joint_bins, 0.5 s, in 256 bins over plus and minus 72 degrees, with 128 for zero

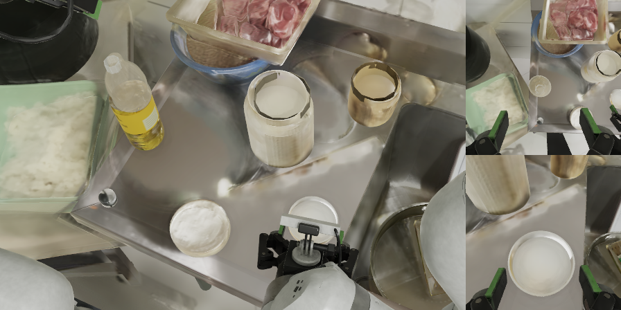R joints 24 46 46 -129 -122 106 150, 327 108 18, 82 17 -54, 20 -98 -1, 91. L joints 6 -62 6 -160 2 127 10, 353 446 404, 49 1 -87, 2 -100 -1, 91. Camera -13 -6 891, 42 29 -86, 41 -91 -11

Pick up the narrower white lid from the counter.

126 129 128 130 126 129 127 255 128 128 128 128 128 128 128 255
